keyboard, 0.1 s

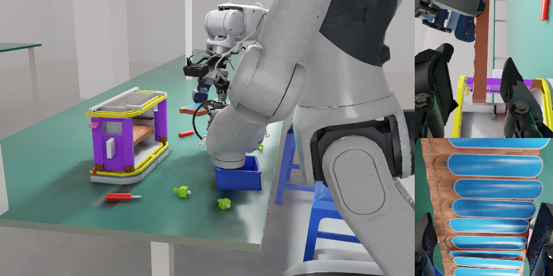R 7 307 1362, -17 96 -21, -75 0 66, 80. L 15 311 1272, -14 -5 99, -1 100 5, 37. Camera 452, 0 29 96, 100 0 0

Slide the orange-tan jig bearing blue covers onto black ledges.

R> d1 x40 L> x1
